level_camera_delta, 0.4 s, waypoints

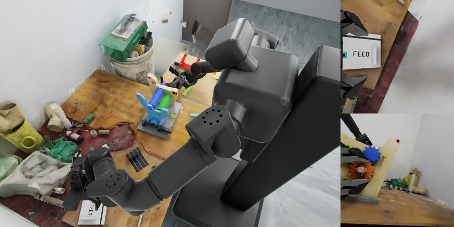R -30 938 833, -74 -17 -65, -30 95 9, 37. L -354 944 182, -6 86 -50, -100 -7 -1, 85. Camera 1028, 0 82 58, 100 0 0

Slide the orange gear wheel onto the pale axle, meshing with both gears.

R530508525499500499500 L500500500500500500499
